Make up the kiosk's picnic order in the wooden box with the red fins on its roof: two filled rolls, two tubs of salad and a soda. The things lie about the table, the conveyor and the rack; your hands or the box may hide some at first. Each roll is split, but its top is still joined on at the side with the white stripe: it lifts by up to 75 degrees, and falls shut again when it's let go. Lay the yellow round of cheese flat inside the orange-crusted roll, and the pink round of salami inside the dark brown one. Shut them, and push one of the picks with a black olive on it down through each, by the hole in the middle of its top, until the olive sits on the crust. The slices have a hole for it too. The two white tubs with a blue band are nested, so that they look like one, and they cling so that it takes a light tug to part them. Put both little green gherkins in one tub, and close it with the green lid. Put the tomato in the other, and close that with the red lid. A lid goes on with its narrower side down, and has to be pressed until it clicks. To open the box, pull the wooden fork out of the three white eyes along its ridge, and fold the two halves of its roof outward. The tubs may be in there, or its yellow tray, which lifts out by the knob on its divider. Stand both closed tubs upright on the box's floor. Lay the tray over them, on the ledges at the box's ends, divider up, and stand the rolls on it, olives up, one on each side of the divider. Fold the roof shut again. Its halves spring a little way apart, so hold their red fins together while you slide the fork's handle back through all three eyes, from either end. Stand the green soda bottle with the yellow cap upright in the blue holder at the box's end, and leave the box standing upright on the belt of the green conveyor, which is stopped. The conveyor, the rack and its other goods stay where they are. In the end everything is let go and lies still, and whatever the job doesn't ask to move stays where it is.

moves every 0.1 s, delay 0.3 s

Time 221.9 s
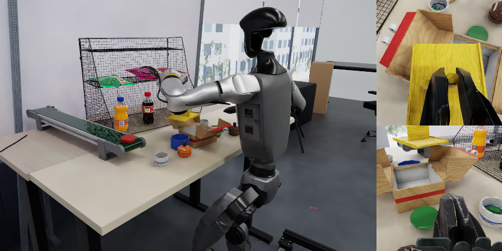C519 R537588558408509463463499593000e609574540 L489575526530565569592499461010e490549454

L443511489500477501491
L459521492501480500491
L467529494501481501491
L478539496501484501491
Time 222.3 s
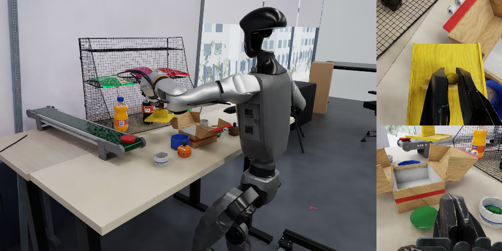C519 R537588558408509463463499593000e609574540 L469577523512566575599499485010e490549453

L484542500502487502491
L490538501502492502491
L491531501501495502491
L493520500501498502491
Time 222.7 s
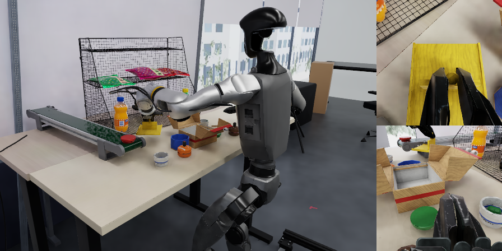C519 R537588558408509463463499593000e609574540 L460590520496567575600499506010e491555453

L495516499
L497508498
L498503500
hold
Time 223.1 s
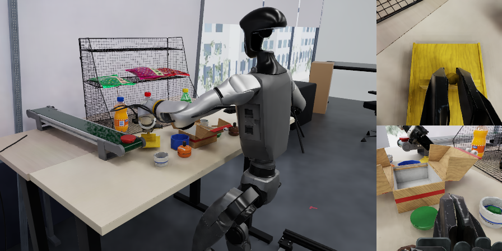C519 R537588558408509463463499593000e609574540 L458601521492566575599499512010e493561454

hold
hold
hold
R500501499502498497540 L500499500500500501540
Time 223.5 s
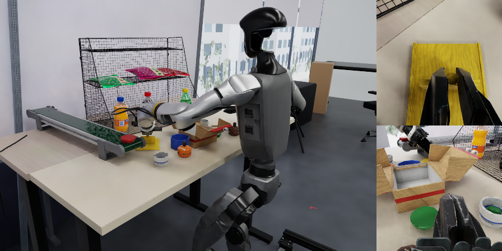C519 R537588558408509463463499593000e609574541 L458603520491565575599499513010e493562454

R499502499505495494540 L500499500500500501540
R497504496509491488540 L500498500500500501540
R494505493511488484540 L499500499500500500532
R491508488513486481527 L500491496500500500518
R488511486514485480512 L500482493500500500507
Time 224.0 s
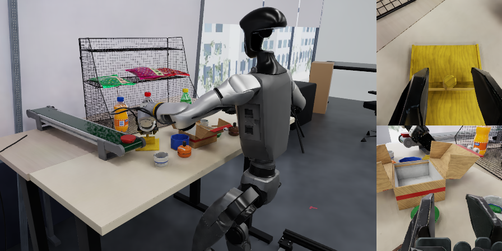C519 R537588558409515460459498591037e609572542 L458603521491565575599500512045e493562454

R487513484515485478500 L500467489500499499500
R488514484515485477500 L498457487500498498500
R491515485514486478500 L489450486500494498500
R492513488513487479500 L481450485499490497500
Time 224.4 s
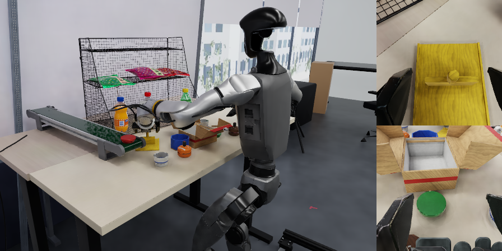C519 R533590554424541450442493581070e606566549 L457599518490566575599502512069e493560452

R497513492512489481500 L476459480498485496500
R500512496511490483500 L475469475497482495500
R503518499507494488500 L479482466496478495500
R502522501504496492500 L482488462496475496500
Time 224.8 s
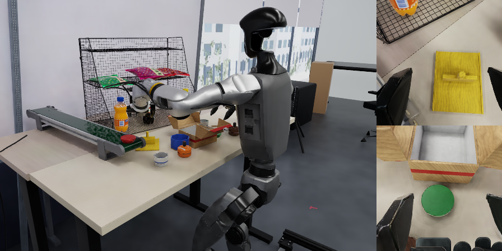C519 R529593549446566447427495568070e599562556 L451581513483566573598502520069e491551449

R501517501502499496500 L489496454496472496500
R499507503 L496500453496471495500
R498500503 L507502452497474495500
R498499503 L514499455498477497500
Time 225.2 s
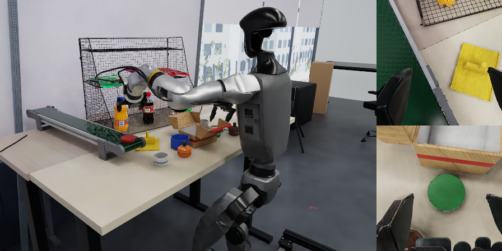C519 R530600548460576448422501562070e594562559 L444574501467571563589500546069e492546446

R498498503 L520502462499483498500
R497498503 L521501471500488499500
R498498502 L513502485502493502500
R499499502 L506508493502497502500
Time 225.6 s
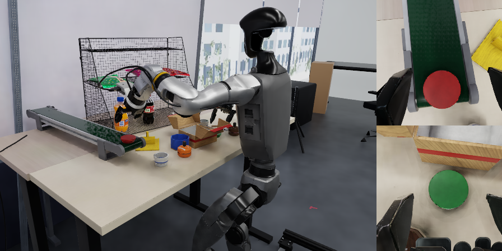C519 R530601548462577449421502562070e593562559 L446578482454577544569500573069e497547437

L500504499502499503500
L499501498
hold
L500501498
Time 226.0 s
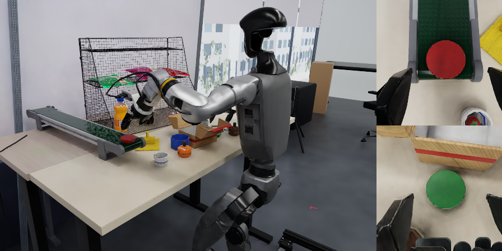C519 R529601548461577449421501562070e593562559 L451581476451577540562499578069e502550430

L500502498
L500502497
L500502498
hold
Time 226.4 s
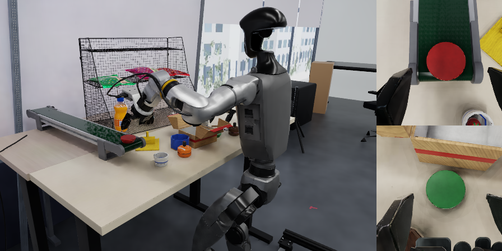C519 R529601548461577449421500562070e593562559 L451581477450576541563500578069e503550430

hold
hold
R498506497
R496513493
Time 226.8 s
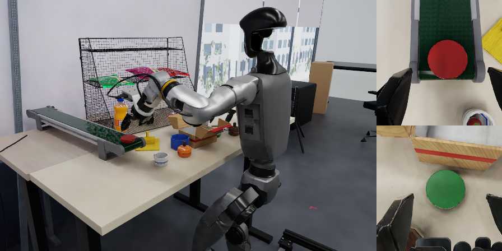C519 R529601548461577450421500562070e593562559 L451581476450576540562500578069e503550430

R495521490
R496525490
R497522492
R497517494
R499511496
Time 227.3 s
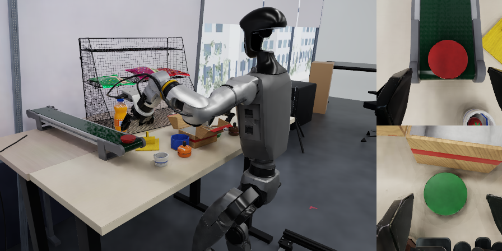C519 R528605546460577450422500562070e592564558 L451581476450576540562500578069e503550430

R500506497
R501503497
R501502497
R501501497
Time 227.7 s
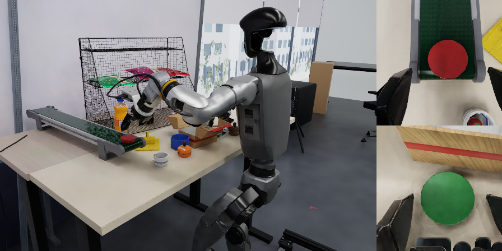C519 R527610545460577450422500562070e591567557 L451582476450576540562500578069e503550430

R501501497
R500501497
R500501497
hold
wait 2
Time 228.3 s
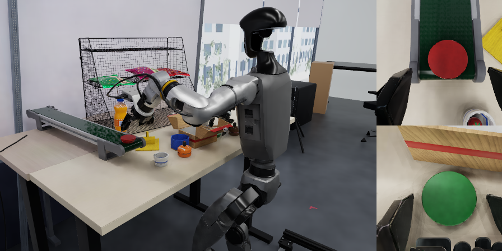C519 R527610545461577450421500562070e591567557 L451582476450576540562500578069e503550430

hold
R500500500500500500460
R500500500500500500460
R500500500500500500460
R500500500500500500460
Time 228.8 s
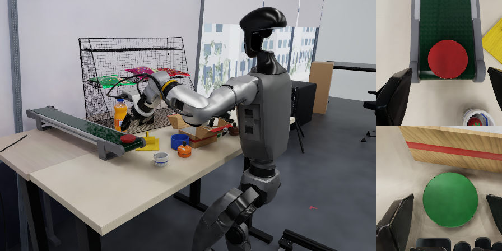C519 R527610544461577450421500562057e591567557 L451582476450576540562500578069e503550430

R500500500500500500460
R500500500500500500460
R500491500
R500481500
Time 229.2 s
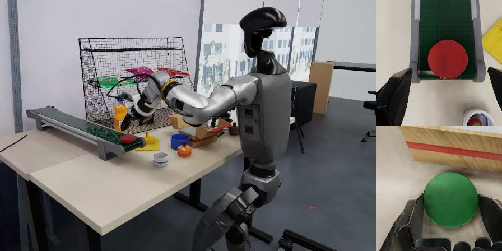C519 R527610544461577450421500562051e591567557 L451582476450576540562500578069e503550430

R499469502
R497461502
R493464509498503501490
R490469517498506501490
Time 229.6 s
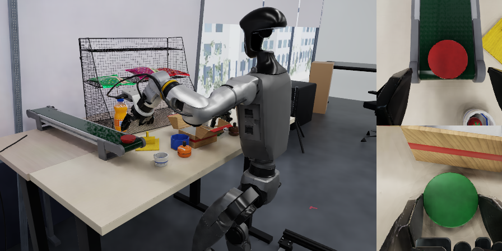C519 R527608545461578451421500562051e591566557 L451582476450576540562500578069e503550430

R484475531498512501490
R480478542498517500490
R478481545498519500490
R479483545498518500490
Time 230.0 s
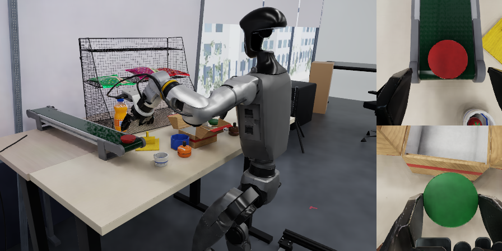C519 R524596549459578453424499565051e589561560 L451582476450576540562500578069e503550430

R483488539499515500490
R486491535500513500490
R492504525500509499490
R494514518500506500490
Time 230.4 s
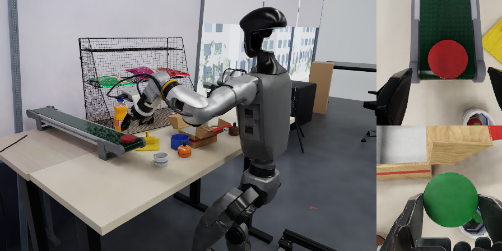C519 R515589565448576461440500580051e582559562 L451582476450576540562500578069e503550430

R497521509
R498523506
R499514504
R498504503e499497501
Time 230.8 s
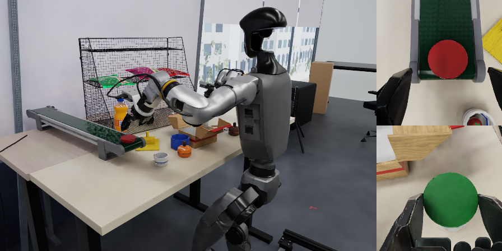C519 R513592570446576464447502585051e578559562 L451582476450576540562500578069e503550430

R499498503e500494502
R499497500
R497495500
R497494501
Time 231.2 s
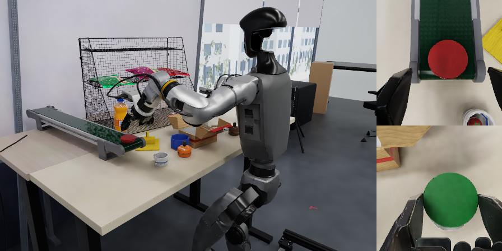C519 R514598572446577466447501585051e578561561 L451582476450576540562500578069e503550430

R497495501
R499497500
hold
hold
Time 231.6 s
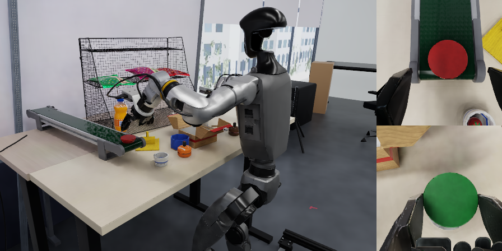C519 R513597572446577466447500585051e578560562 L451582476450576540562500578069e503550430

hold
hold
R503504502
R505508503
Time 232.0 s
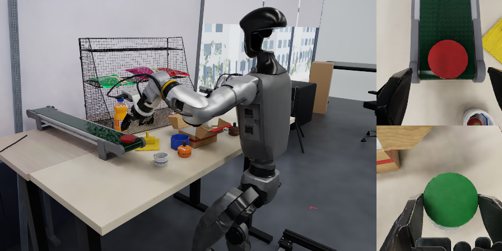C519 R513597572446577466447500585051e578560562 L451582476450576540562500578069e503550430

R505512503
R504514502
R503515501
R503516500500500498490
R504516500500500497490
R506516500500500496490
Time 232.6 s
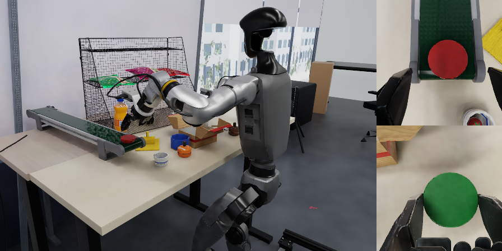C519 R514600572445576466447500585051e578561561 L451582476450576540562500578069e503550430

R508516500500501495490
R508515499500501495490
R507513499500500496490
R507513499500500496490
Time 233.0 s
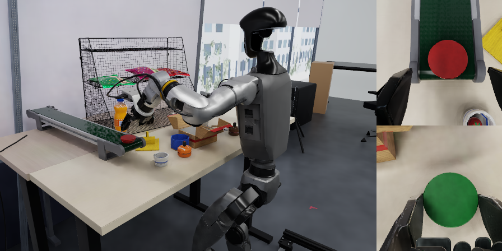C519 R515603572446576465447501585051e578562561 L451582476450576540562500578069e503550430

R507513499500501496490
R507513499500501495490
R507512499500501495490
R507512499499501495490
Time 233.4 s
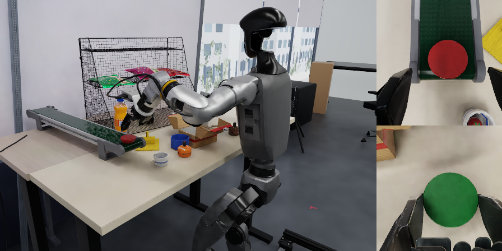C519 R515603572446576465447501585051e578562561 L451582476450576540562500578069e503550430

R507512499499501496490
R507512499499501496490
R505503499500501496490
R504493500500501496490
R501478499499500496490
R496463499
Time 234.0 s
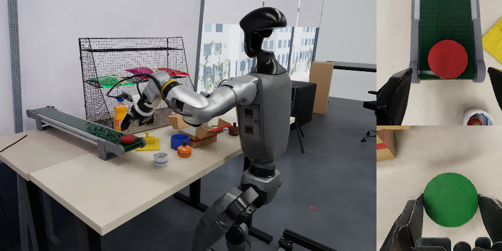C519 R515603572446577465447501585051e578562561 L451582476450576540562500578069e503550430

R499461494
R503466487
R510475475
R514481467499498501490
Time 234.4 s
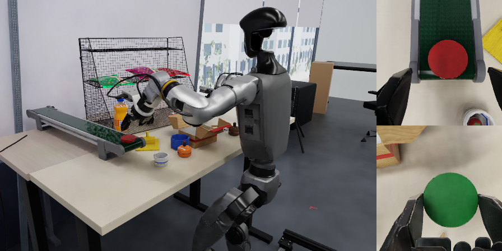C519 R515594573449579467448502585051e579558562 L451582476450576540562500578069e503550430

R517485456500497501490
R516485445500496502490
R509483441500495503490
R503483441500495503490
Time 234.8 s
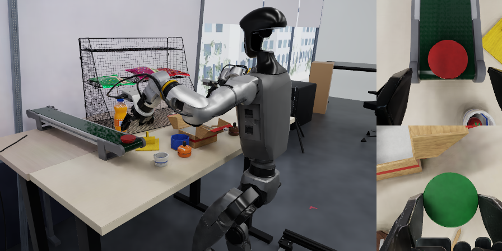C519 R519587565450579465447503585051e583555563 L451582476450576540562500578069e503550430

R493485451500496502490
R488488461500497501490
R482493476500499500490
R480498484500499498490
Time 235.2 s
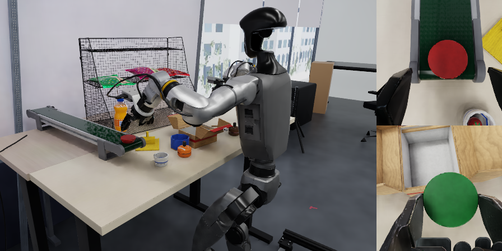C519 R521581545449577462441501581051e586556562 L451582476450576540562500578069e503550430

R482510493e482499499
R485520497e493504498
R492527498
R495528498
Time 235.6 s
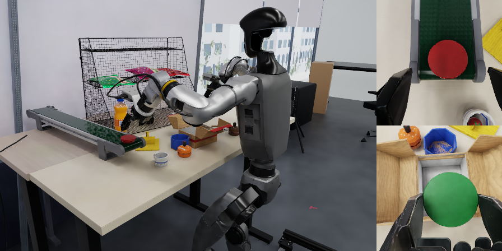C519 R513577534449577461438499578051e575558562 L451582476450576540562500578069e503550430

R498519501
R497508503
R497502502
R498502503
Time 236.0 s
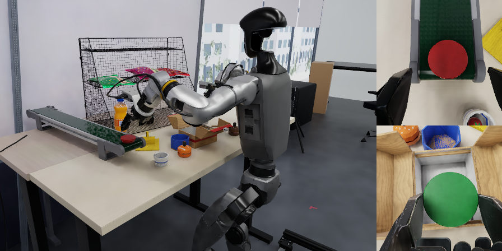C519 R513586533451577459438502578051e574559562 L451582476450576540562500578069e503550430

R498502503
R498502502
R499501501
hold
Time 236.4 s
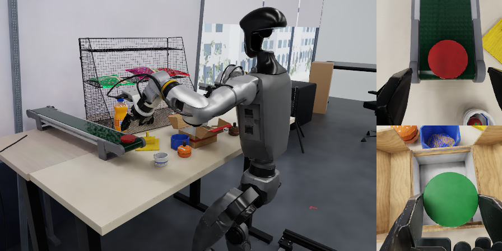C519 R512587533451577460438501579051e574560561 L451582476450576540562500578069e503550430

hold
hold
R497504499
R494509498
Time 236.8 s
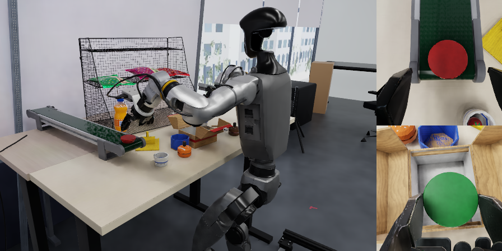C519 R512587533450577460438501579051e574561561 L451582476450576540562500578069e503550430

R495514498
R498517499
R499517500
R499517500
R499517500
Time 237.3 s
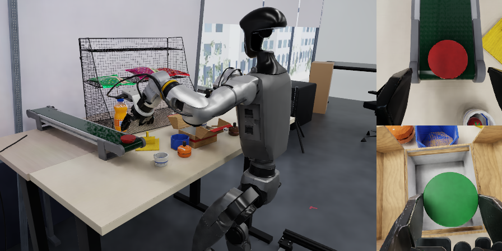C519 R511590533450577460439502579051e574562560 L451582476450576540562500578069e503550430

R499517499
R499517499
R499517499500499502490
R502512501
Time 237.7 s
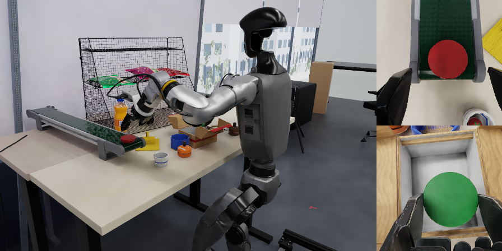C519 R511597533451577461439502579051e576565559 L451582476450576540562500578069e503550430

R504507503
R503502502
hold
hold
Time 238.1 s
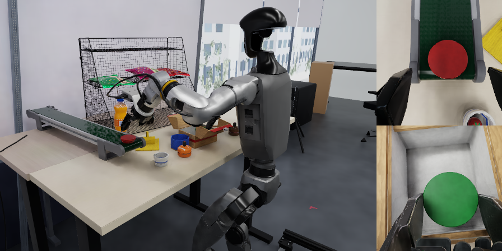C519 R511603534449577461439501580051e578567558 L451582476450576540562500578069e503550430

hold
R501501499500499499514 L500498500502502501500
R501500499500499499511 L500496499504505503500
R501500500500499499509 L499491498506508507500
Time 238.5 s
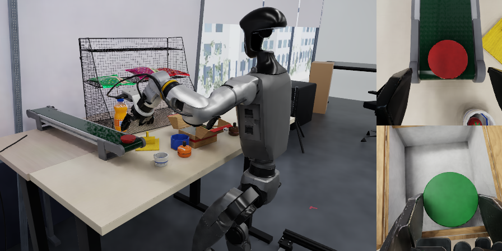C519 R511603534449576461439500579051e579567559 L451582476450576540562500578069e503550430

L498484499507510509500
R500489500 L497484501508511510500
R500478500 L497488501508511510500
R501465499 L497500501505507508500
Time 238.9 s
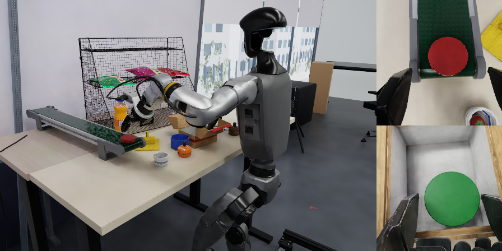C519 R512603534450577460438501579060e579566559 L451581475450573546567498575069e505551427

R502459498 L497509501503503505500
R510466501497500501500 L498507502501501502500
R518475504496500502500 L500505501
R529491509494500505500
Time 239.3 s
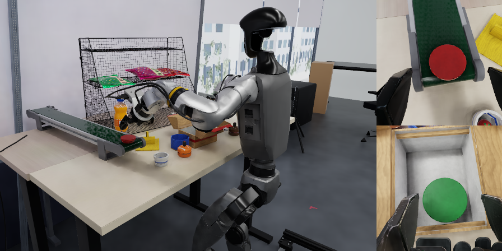C519 R511595535449577462439498579060e578564560 L451580475449565557574499568069e509553425

R535500511493499508500
R544506516492498512500
R547504522492498517500
R548503527494498519500
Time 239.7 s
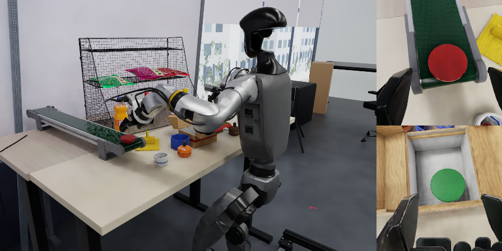C519 R520590539448575460441502580060e587560560 L451582475449564557574499567069e509554425

R544499532496499521500
R539501530499499518500
R536506526499500513500
R526514516500499507500
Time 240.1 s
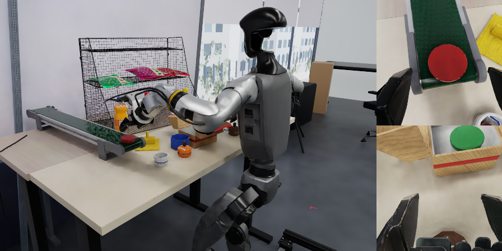C519 R539595545439561450441507580060e609559551 L451582475449564557574499567069e509554425

R517521510499500503500
R508516503
R505509500
R504503498
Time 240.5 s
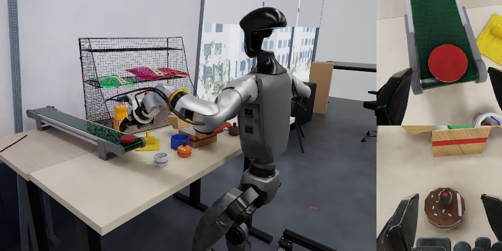C519 R550598553431551449440499580060e614563544 L451582475449564557574499567069e509554425

R503501499
R502501499
R502501499
R501501499
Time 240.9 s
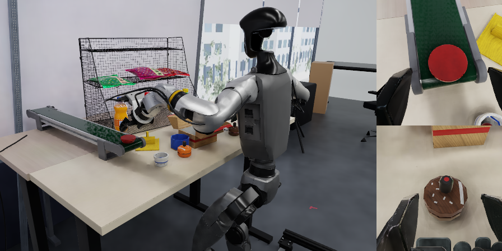C519 R551601554431551449440499580060e613565544 L451582475449564557574499567069e509554425

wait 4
L497507504
L494513507
L491520510
L491526509
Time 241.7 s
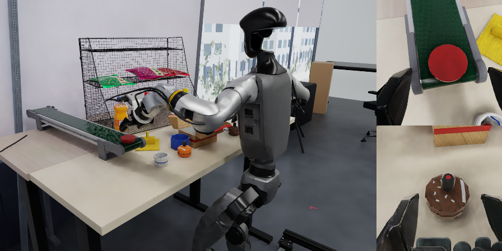C519 R551602554431551448440500580060e613565544 L450582475449564557574499567069e509554425

L492523508
L494519505
L497511502
L499506501
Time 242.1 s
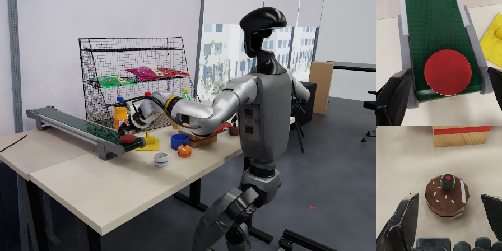C519 R551602554431551448440500580060e613565544 L448588479449564558575499567069e507557428

L500502501
hold
hold
hold
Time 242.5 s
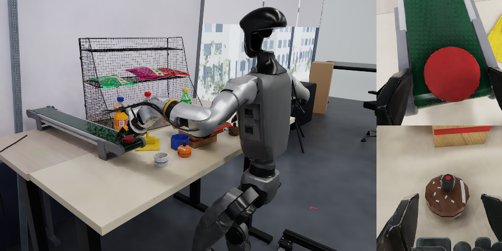C519 R551602554431551448440500580060e613565544 L447591479449565557574500567069e506559429

hold
hold
L500500501500500501460
L500500500500500501460
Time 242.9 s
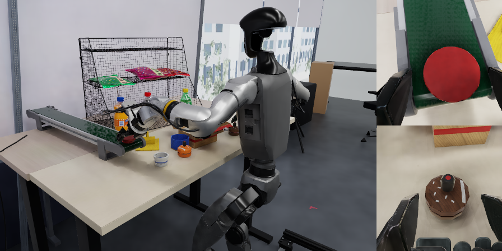C519 R551602554431551448440500580060e613565544 L447592480449565557574500567069e506559429

L500500500500501500460
L501500500500501500460
L500500500500500500460
L500499500500500500460
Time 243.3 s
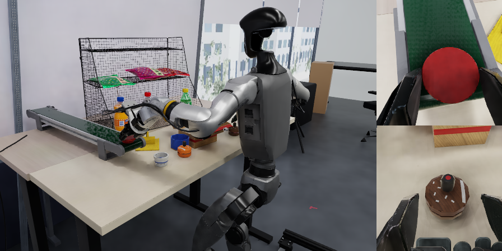C519 R551602554431551448440500580060e613565544 L446592480449564557574500567051e506559429

L500490500
L500481500
L501471500
L503466501
